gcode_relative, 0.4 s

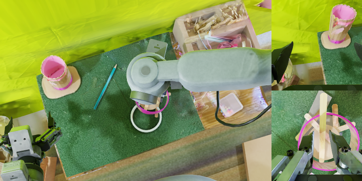R 421 -108 38, 13 -9 -99, -55 -84 1, 23. L 429 212 158, 83 -11 -55, -14 -99 -1, 92. Camera 171 21 1087, 24 -8 -97, -33 -95 0

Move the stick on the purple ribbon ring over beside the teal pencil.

T1 G91 G1 X0.0 Y0.3 Z0.2 A0.0 B0.0 C0.5 S0.0
